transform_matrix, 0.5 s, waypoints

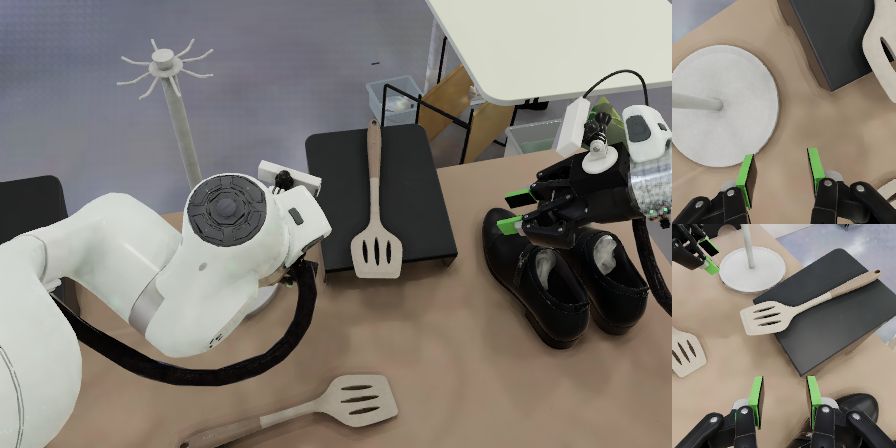R 476 -257 224, 46 62 -64, 83 -56 5, 42. L 513 67 136, 43 -10 -90, -41 -91 -9, 50. Camera -10 93 857, 63 -14 -76, -22 -97 0
right matrix: 0.324 0.829 0.455 0.476 0.558 -0.556 0.616 -0.257 0.764 0.054 -0.643 0.224; gripper: 0.042
left matrix: 0.809 -0.406 0.425 0.513 -0.402 -0.910 -0.104 0.067 0.429 -0.087 -0.899 0.136; gripper: 0.050

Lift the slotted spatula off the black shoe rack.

right matrix: 0.088 0.964 0.252 0.473 0.303 -0.266 0.915 -0.315 0.949 -0.004 -0.316 0.321
left matrix: 0.916 -0.233 0.326 0.608 -0.238 -0.971 -0.025 -0.113 0.323 -0.054 -0.945 0.178
